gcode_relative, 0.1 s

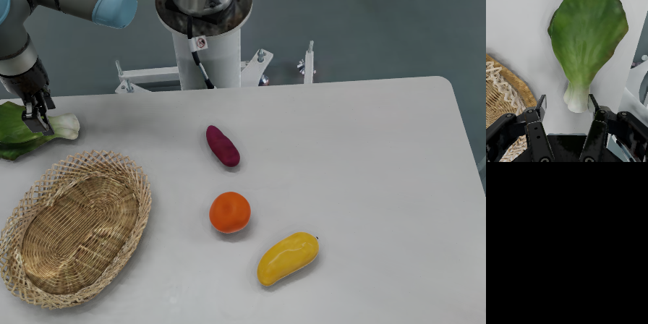R 483 -106 87, 5 5 -100, -85 -52 -7, 60. Camera 855 461 973, -43 -18 -89, -39 92 0

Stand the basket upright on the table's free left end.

G91 G1 X7.4 Y13.0 Z1.9 A2.4 B-3.6 C3.2 S60.1
